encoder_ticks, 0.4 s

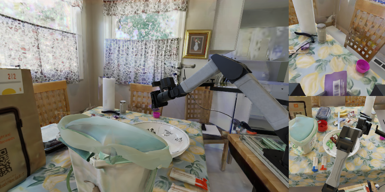R joints -37 136 95 16 14 0, 478 -415 139, 55 -72 -42, -76 -64 9, 39. Camera 423 456 405, 14 -97 -22, -99 -16 5
1623,3601,3131,2225,2203,2053,39

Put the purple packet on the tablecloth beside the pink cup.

1534,3770,3299,2270,2201,2035,36
